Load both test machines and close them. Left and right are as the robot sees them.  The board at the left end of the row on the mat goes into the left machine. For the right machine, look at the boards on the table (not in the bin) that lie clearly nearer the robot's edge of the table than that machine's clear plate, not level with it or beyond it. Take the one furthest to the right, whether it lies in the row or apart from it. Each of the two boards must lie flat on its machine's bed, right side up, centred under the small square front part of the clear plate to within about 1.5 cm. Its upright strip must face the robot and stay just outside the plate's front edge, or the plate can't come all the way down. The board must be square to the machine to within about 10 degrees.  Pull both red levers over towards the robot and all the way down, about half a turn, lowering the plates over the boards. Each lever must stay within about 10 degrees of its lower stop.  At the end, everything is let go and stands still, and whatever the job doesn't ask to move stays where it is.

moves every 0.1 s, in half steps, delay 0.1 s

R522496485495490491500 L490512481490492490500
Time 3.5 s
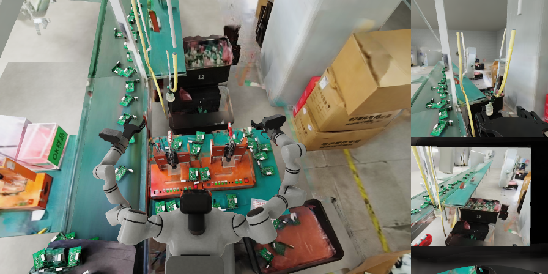C562 R568763418477557578595498530066e591754319 L410761418526525593596502473066e403777304

R543492470489482486500 L481522463479482481500
R556490460488480484492 L474530453475478480494
R550494454486478483492 L475530451475480480494
R542508446486480483490 L477532450474480478494
R534514443489480483494 L478530451475480480500
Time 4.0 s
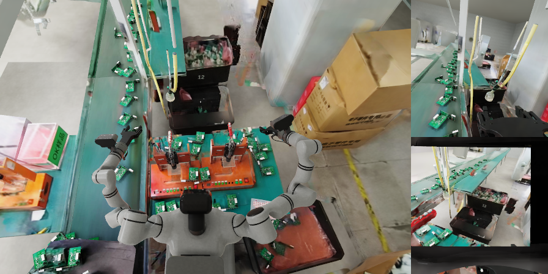C562 R578763407472569566587488549057e597745317 L405768407516541590597477493060e402777302

R520530440486478483493 L480532450473480481495
R510538438486480483500 L480532447473480481500
R497544439486480483495 L484530446475480483495
R491548439486478483500 L488530447475480483500
R494530465492486491500 L492518469485488490500
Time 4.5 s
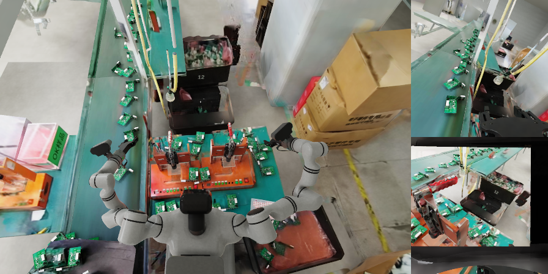C562 R580771393472580554574482564049e601743313 L402776395510557582591461515054e399775302

R489532466492488491500 L495518469485488490500
R482542456489482486500 L498526455479482484500
R485534464492486489500 L498518466485488490500
R484532466493486490494 L499518467485490490494
R480544456490482487494e507502482 L502528456480484485494
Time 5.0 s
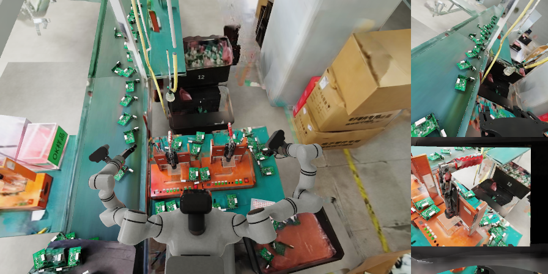C562 R577779384474586544563480575048e601745311 L401782385508568573583455533052e397773303

R481538463490486490500e509498483 L502522465485488490500e473486484
R484532466492488489500 L505522465485488490500e469484480
R478540460492482486500 L502528453479484487500
R481536463492486489500 L505524462482488490500
R479538464492486489495 L508524465483488491494e479486487
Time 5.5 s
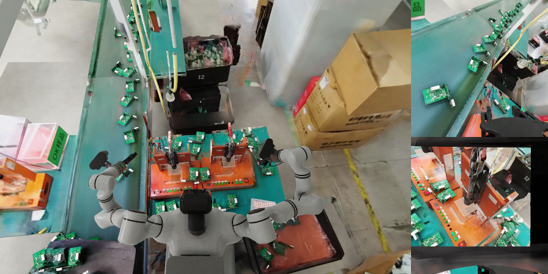C562 R571790373479592533549481585043e602746308 L402789374508579561570452553047e393771301

R474544458490484487495e503502492 L512530458480484488494e476486478
R477538461490486490500e504496490 L506526461483488491500
R479534464493486490500 L509528461483488491500
R472542460493484487500 L515534455480484488500e486492483
R474540461492484489500 L516530459482488490500e479488476
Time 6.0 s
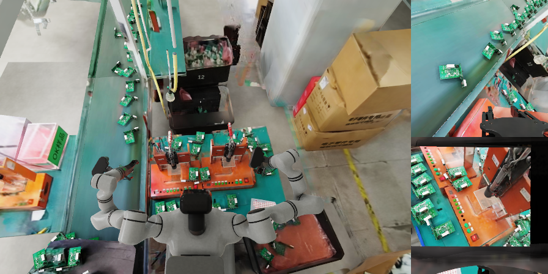C562 R565800363486596524535483592039e602747308 L407797364510587548556455570042e391770298

R474538464492484489500 L511528459482488490494
R468542461493484487500e494504508 L515536455480484488494
R470538463493486490500e496500507 L518534458482486490500
R472536466493486490500 L521534458482486490500e486494471
R470540463495484489500 L524540452479482487500e482490464
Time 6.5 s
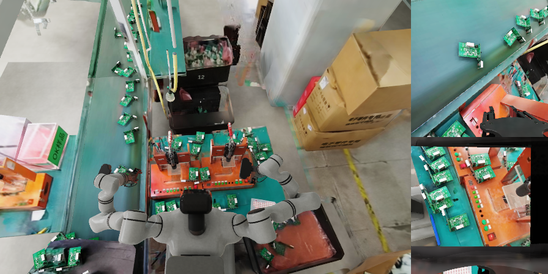C562 R559810354493599515522487597039e599750310 L411805353514593535542463583036e390770294

R468536467495486491500 L514534456483486491500
R468536467495486491500 L518536458483486491500
R467540463495486489500e478510526 L526544452480482488500e499504470
R467536463495486491500e481506527 L525540457482484490500e492496466
R468532470497486491500 L519538457483484491500
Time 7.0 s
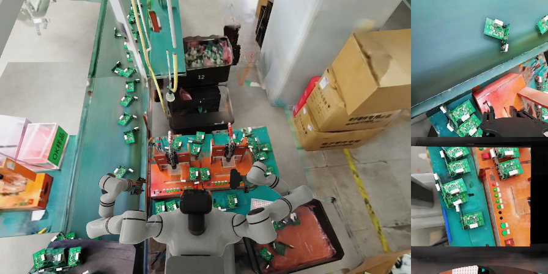C562 R551820343501600509509491599039e594754315 L417815342518596521526474593036e389770287

R467536465496486490500 L522542454483482491500
R465536464495486491500 L526544452482482490500e504504463
R465534467495488491500e466514528 L526544452483482491500e499498459
R465536464495488491500e463512530 L522546451485482493500
R467534468496488493500 L524544452485482493500
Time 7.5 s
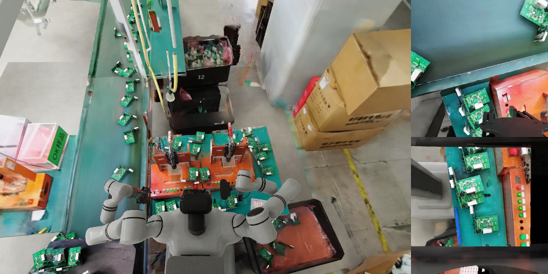C562 R544830334510599504498496600039e586759321 L422826330523597510509488599036e390771278

R476522481497492497500 L519528471489488494500
R482516484497494497500 L515524478493490496500e505500476
R485518484499494496500e478502518 L516526476493488496500e506498472
R482518481499494496500e480498519 L510524473493490498500
R485512490 L510520482494492497500
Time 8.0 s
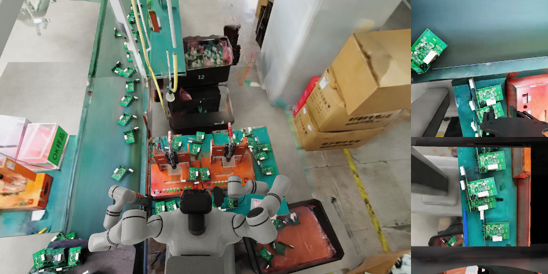C562 R539835329513599502493498600039e580761325 L427833322526596505499495600036e394773272

R487510493499496499500 L510516485496494496500
R490508493 L507512487497494497500
R490508493499496499500 L507510487497494500500
R493508493 L507510490497496500500
R493508493e490492513 L507510490497496497500
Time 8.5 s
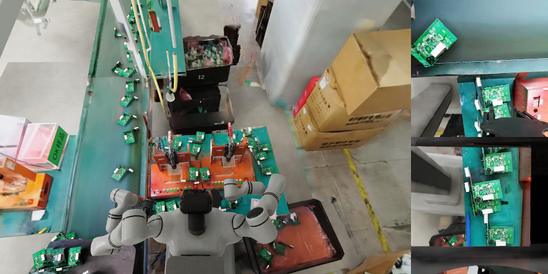C562 R537837326515599502490500599039e576762326 L429836319527596503494498600036e396774268

R493508493500498497500e490492515 L507510490
R496504499 L504508493499498499500
L503504497
hold
hold
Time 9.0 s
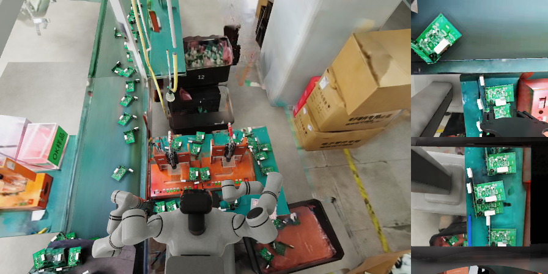C562 R536838326516599502489500599039e573763328 L429838318528596503492499600036e398774265

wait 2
R482520493500500500495 L488522484499494504500
R462540487500502500495 L474542467498490507500
R454542484 L472546463497488506500
R466544485 L475546468497488506500
R478544485 L481544474499490504500
R485540484499502501500 L483538477499490504500
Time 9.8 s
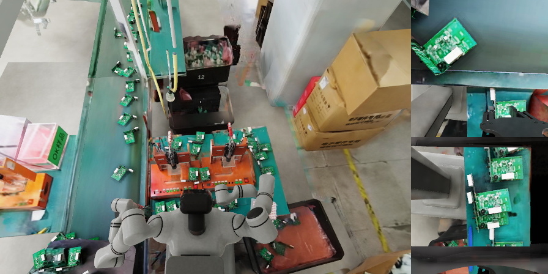C562 R529849323516599502490500599034e568767326 L423849311523597504484500599036e403773256

R486532488 L488530481499492504500
R492524491 L492520489
R494520494 L497518494
R497518494 L499518499
R499518496 L500516500
